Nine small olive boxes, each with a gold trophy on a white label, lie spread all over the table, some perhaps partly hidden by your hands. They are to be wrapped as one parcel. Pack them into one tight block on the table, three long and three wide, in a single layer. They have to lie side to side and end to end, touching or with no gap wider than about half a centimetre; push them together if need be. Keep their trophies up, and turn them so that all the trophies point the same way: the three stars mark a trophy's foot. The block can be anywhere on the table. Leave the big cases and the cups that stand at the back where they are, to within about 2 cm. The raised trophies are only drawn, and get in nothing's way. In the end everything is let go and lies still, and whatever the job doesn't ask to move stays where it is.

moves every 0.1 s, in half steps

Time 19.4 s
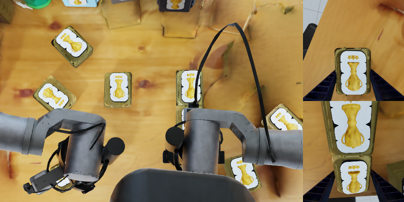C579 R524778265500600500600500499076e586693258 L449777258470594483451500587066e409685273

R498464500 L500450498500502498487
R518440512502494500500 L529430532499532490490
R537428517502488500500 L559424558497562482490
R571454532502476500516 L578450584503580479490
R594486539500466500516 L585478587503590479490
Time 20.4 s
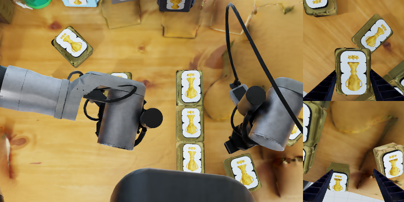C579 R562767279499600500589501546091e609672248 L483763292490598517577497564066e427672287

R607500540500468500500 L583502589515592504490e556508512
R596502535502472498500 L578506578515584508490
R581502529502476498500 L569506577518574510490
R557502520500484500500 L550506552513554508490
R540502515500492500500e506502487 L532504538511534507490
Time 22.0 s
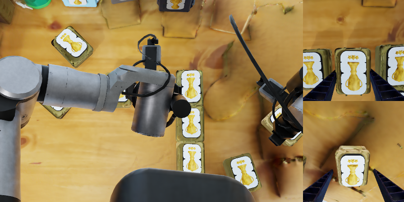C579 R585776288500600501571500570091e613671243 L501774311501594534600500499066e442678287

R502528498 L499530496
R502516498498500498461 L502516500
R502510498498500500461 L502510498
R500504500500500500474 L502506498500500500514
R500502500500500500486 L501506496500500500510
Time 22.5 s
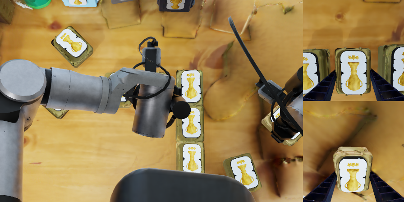C579 R585778288500600500571500570067e612673244 L501778311500594534600500500072e443680287

R500476500500500500485 L501488492500500500506
R500448498500500500486 L502470484
R456432504502510500490 L486444490498492498500e468484504
R411432502502522500490 L469432496495486495500e450476505
R373460502502526502490 L439458525491472493517
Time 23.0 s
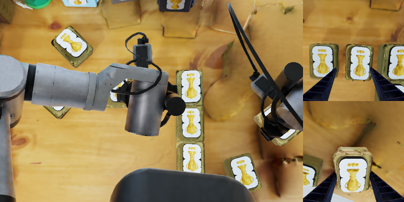C579 R574766287501600500580499560067e610671247 L496767310499595532600498508079e436677287

R363486501500530502490e446558548 L420488548487464492517
R356498498500532502490e433570552 L406502562487458492510
R360498497500534502490 L406502562489456493500
R360498497500532502490 L408502561489456495500e453508482
R363500499500534500490 L406502562489456495500e463512483
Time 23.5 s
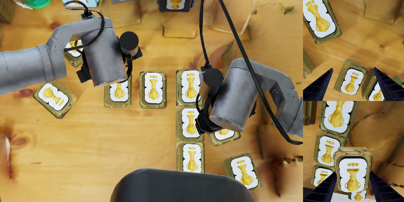C579 R538765286500600500595500532067e592684260 L473767325495598520590496544091e422674285

R363500499500534500490 L403504558490456497500
R365500499500534500490 L406502562490456497500
R376500497500530500490 L421502554492462499500
R387500498500528500490 L428502547494468501500
R419500501500520498490 L454502529496478501500
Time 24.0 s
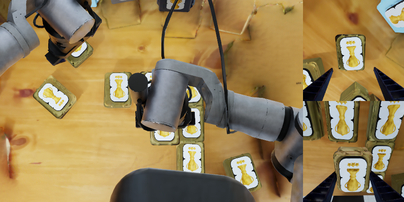C579 R505765285499600500600501503067e567691268 L452767338491599510570499571091e420674284

R448500501500514498490 L469500523498484500500
R478502501502508498490e479486511 L489500510498494498500
R492500499e497486510 L497500505
R503500504
hold
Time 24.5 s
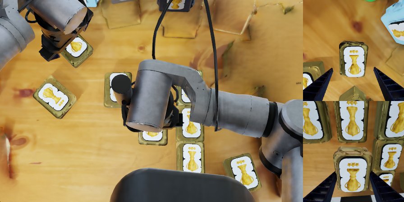C579 R501765286500600500600500499067e561690270 L449767340491599508567500574091e421675284

L504500499
L504500499
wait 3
R500520500 L500516498500506500500
R500540500 L498532498500512500500
R500552500 L494546497498510502500
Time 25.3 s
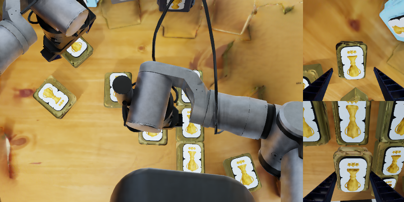C579 R501770286500600501600500499067e560691269 L449771340492599509571499570091e422676284

R501554504 L492548499
R500544502 L494538501
R502532500 L492528501
R499514504 L494516501500500500460
R501504508 L496508499500500500460
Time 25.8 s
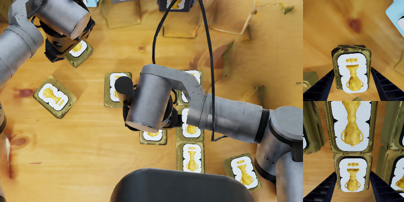C579 R501778287501600500600499499067e559694268 L449778341492599508572500570073e426680284

R499502506500500502514e499490508 L496504499500500500474
R499504504500500502510e501490508 L496504499500500500486
R502480502500500498506 L496480499500500500486
R500454500 L496458499500500500486
R526438486500496502500 L516434473500512500490
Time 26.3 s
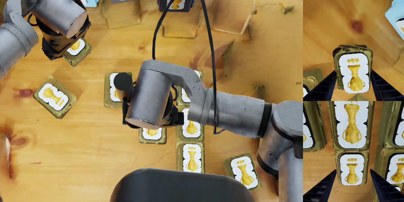C579 R502773287500600500600500499076e562690269 L448772339492599508572500569067e422678283

R556436468500492502500 L537426444500524500490
R588462449500486500516 L554454412500540500490
R598488438500484502516 L562484394500546498490e456504478
R611502430500484500509 L564502380498548498490e471518478
R609502430500484500500 L564500382498546498490
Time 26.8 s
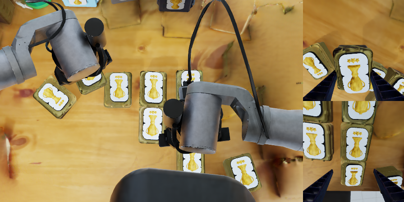C579 R527766274500600501599500511092e587686262 L462765316496599511592500540067e411675280

R609502430500484500500 L564498384500548500490
R609502430498484500500 L560500384500548500490
R598502436498484500500 L556502393500542500490
R587502445500488500500 L549502404500536500490e518532497
R561500459500492500500e550476440 L535500432500526500490e516530496
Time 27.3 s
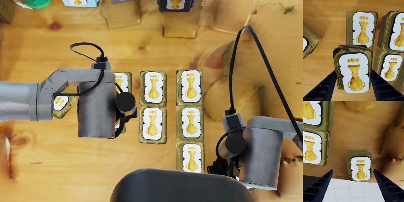C579 R552767260500600501597499523092e609677247 L476765291500599512600500505067e413679279

R542500470498494500500e532486455 L524500452498518500490
R518500487 L509500481500510500490
R506500497 L503500492
hold
hold
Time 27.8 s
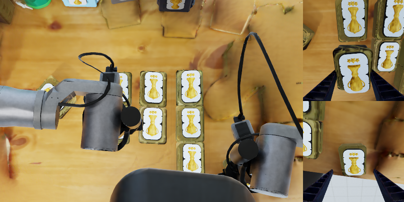C579 R556767257500600500597500525092e612676241 L478765286501599512600500499067e415681279

hold
R498516498500498500500 L498520500
R499534496500496500500 L500540500
R503546494 L500552500
R503550495 L500554502
R501540496 L498544502
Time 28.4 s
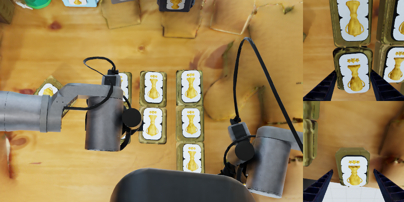C579 R556776257500600500596500527092e611680241 L478775287501599512600499498067e416685277

R501528494 L498532500
R502514498500498500460 L501516506
R502508498500498500460 L501506508
R500504498500500500474 L501502506500500500514
R502502498500500500486 L503502504500500500510
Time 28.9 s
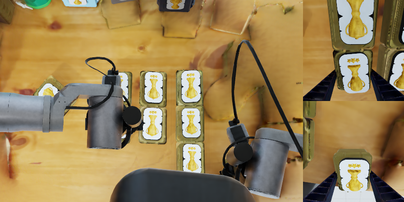C579 R556778257500600500596500528067e611681240 L478778288500599512600500499073e416686277

R502490498500500500486 L502478500500500500506
R502476498500500500486 L501456496
R498448500 L487442506503526504500e485474506
R498426502 L471438510501552510500e481462509
R461444510502506500490 L458462520500570514516
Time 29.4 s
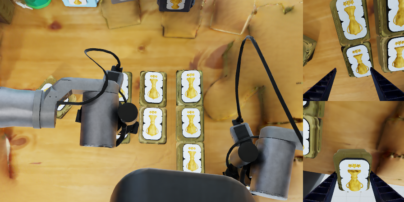C579 R555768256500600500597500526067e611678242 L474767289498599512596505472079e413681278

R425470515502512500490e453548541 L451488527500582516516
R403488512500510502490e434566550 L443502526499584520510
R405496513500512500490 L443500528497584521500
R407500513500514500490 L444500530495584519500e481478497
R409500513500514500490 L442500530495584519500e479482493
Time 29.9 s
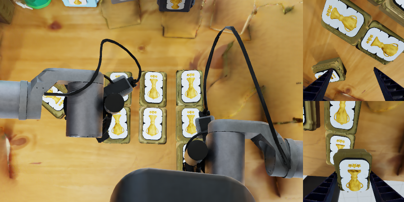C579 R531765259500600500599500514067e594690254 L460767296491599513544515411091e409672280

R409500513500512500490 L443502526493584519500
R407500513500512500490e412512551 L443500526493584521500
R413500512500512498490e414500548 L443500528493582521500
R417500514502512498490 L443500528491584519500
R431502510500510498490 L449500525488574518500
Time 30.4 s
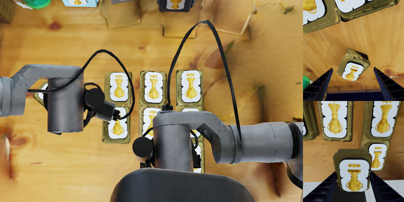C579 R508765262500600500600500503067e573694264 L446767302484598514465508407091e405665278

R443502508500508500490 L453500523490564518500e482488490
R463500507500506500490e463478525 L468500517493544511500e486496490
R473500506500504500490e474468528 L477500509495528507500
R491500505 L491500505499514504500
L496500503
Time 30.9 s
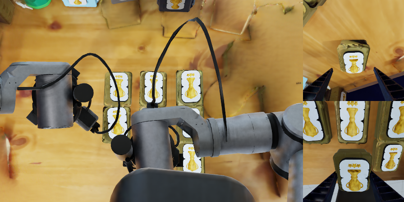C579 R500765263499600500600501499067e564692268 L439767305481597515438500422091e403663277

hold
hold
hold
R502520502 L498516502500504500500
R502540502 L496532503500510500500
R502552502 L490544501498506500500
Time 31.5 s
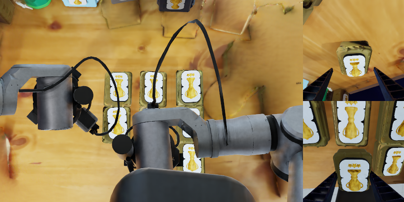C579 R501770264500600500600500499067e564693268 L439771306482597516435500424091e403665277

R500554502 L490546503
R501544504 L491536505
R500532502 L494526501
R499516508 L496516501500502500460
R500504512 L498510500500502500460
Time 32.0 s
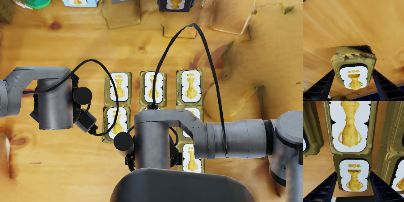C579 R501778265500600499600500499067e564696266 L438778307482597516434500425074e404669277

R499502510502500500514 L498504500500500500473
R499504506502500500510 L498502498500500500483
R500484502500500500506 L498480498500500500483
R500462500 L500456500500500500483
R511440521500518500500 L518432485501472494490
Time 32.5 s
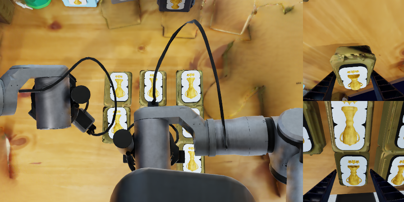C579 R502773266500600499600500497076e565694267 L438772305481597515438500422070e403666277

R525430537500534500500 L538422466500446488490
R548454568502558502474 L552448454500428484490
R562484582502576502474 L558476449500418484490
R573502587500584500486 L560494439496414486490
R569502585500586500500 L560498437496414488490
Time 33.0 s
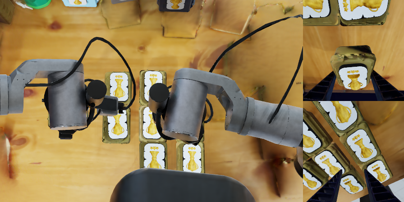C579 R516766284500600500580500440050e577690265 L451763292487599502506503400070e405667278

R571500587500586500500 L558500439495412493490
R571500587500584502500 L558500437491412495490
R573500587500584502500 L558500441492412497490e518552496
R571502585500582500500 L556500440492412499490e515556490
R558518571500568500500 L558504435488412502490
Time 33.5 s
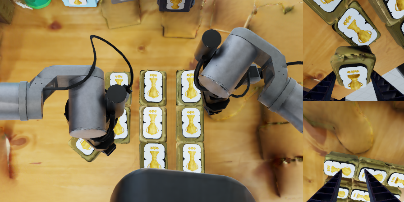C579 R534767306500600500517500402050e584689263 L466763276494599488579497439070e410677278

R547534558500554500500 L558504437486414504490
R526550529500530500500 L553506444489422508490
R509554509500510500500 L546506451489430508490
R501546496 L533506463491452505490
R502532498 L521504477494468503490
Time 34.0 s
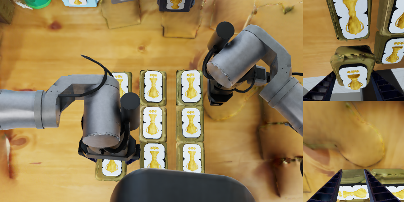C579 R538777311500600500499500400050e582692262 L477765264499597477600499495070e414685277

R502516500 L510502488496484503490
R500508498 L505500495
R500502500
hold
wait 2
L500518500
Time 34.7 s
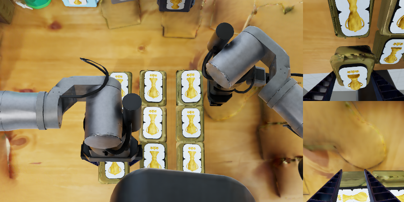C579 R538779311500600500499500400050e581693262 L478765263500597476600500499070e415687276

L499538496
L499552494
L500556500
L498546502
L496532501
